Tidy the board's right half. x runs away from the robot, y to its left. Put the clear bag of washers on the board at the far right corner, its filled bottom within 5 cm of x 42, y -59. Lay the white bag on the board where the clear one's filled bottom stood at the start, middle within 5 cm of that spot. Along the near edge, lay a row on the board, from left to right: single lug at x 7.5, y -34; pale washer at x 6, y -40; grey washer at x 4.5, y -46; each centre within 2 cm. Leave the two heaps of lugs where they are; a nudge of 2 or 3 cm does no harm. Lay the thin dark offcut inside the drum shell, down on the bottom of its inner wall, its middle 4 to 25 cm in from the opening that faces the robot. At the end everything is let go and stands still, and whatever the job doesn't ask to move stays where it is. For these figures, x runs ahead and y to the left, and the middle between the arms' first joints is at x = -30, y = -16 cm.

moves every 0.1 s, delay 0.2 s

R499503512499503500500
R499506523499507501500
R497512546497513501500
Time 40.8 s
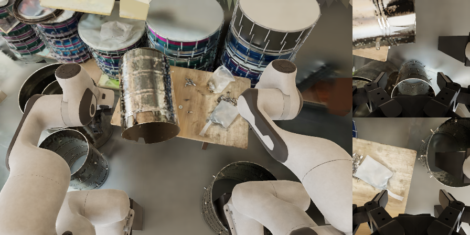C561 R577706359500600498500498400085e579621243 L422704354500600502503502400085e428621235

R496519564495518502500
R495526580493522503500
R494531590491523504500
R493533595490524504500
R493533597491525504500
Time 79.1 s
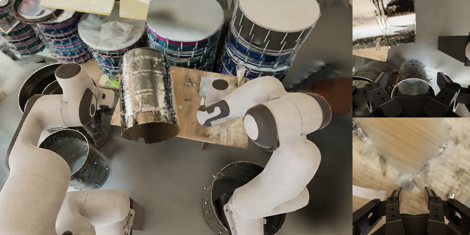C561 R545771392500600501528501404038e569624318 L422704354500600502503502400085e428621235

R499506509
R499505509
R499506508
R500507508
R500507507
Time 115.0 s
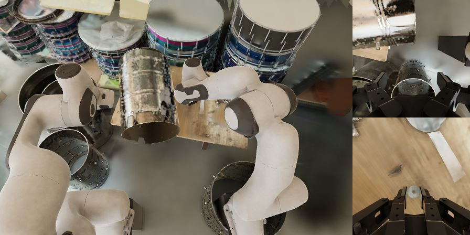C561 R518768416499600499572500431020e561636332 L422704354500600502503502400085e428621235

R567486416501511499490
R566487415501511499490
R565489416501511499490
R563491418501511499490
R561493420501510499490
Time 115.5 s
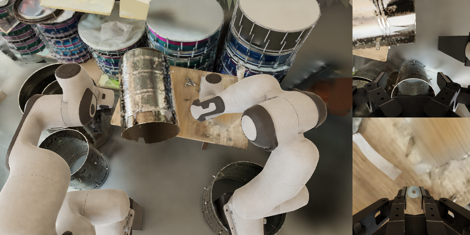C561 R540767393499600498563499423020e568624317 L422704354500600502503502400085e428621235

R548505436501507499490
R535517452502505500490
R520522469501503500490
R510525481
R506521488
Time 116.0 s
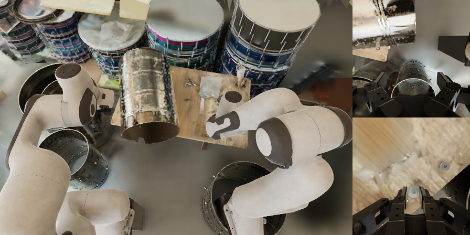C561 R557769372500600499555500416020e573617305 L422704354500600502503502400085e428621235

R504518493
R504513493
R504508495
R504505496
R504503496
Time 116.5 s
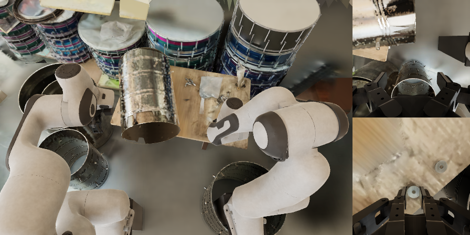C561 R558775369499600499554500416020e573619309 L422704354500600502503502400085e428621235

R504502496
R504503496
R503503496500499499514
R502502496500499499511
R501502496500499499511
R500501496500500500507
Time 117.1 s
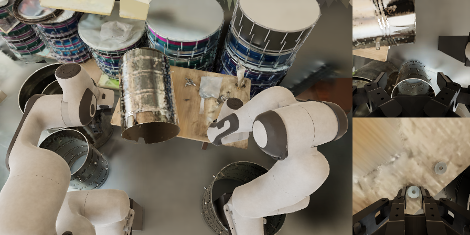C561 R559775369499600499554499416022e573619310 L422704354500600502503502400085e428621235

R500500497
R499499498
hold
hold
R499498500
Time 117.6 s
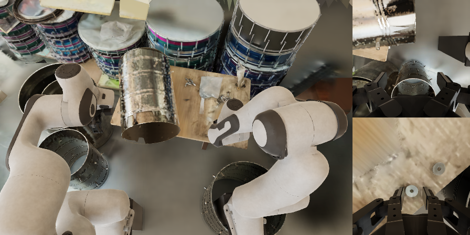C561 R559776368500600499555499416032e573620310 L422704354500600502503502400085e428621235

hold
hold
hold
hold
hold
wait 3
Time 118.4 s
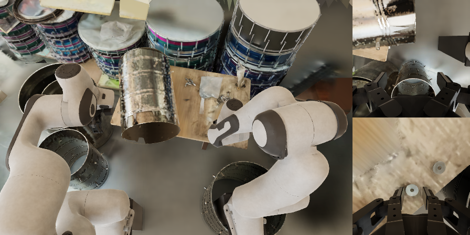C561 R559776368500600499555499416032e573620310 L422704354500600502503502400085e428621235

hold
hold
hold
hold
hold
hold
